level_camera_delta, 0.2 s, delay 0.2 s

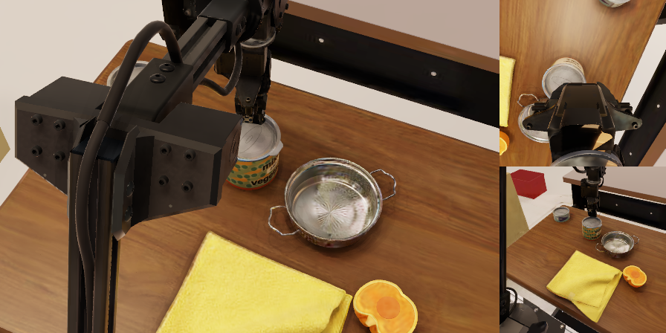R 5 529 448, 0 100 5, 14 -5 99, 33. Camera 613, 0 82 57, 100 0 0

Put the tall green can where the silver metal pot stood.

R499503497498502501501
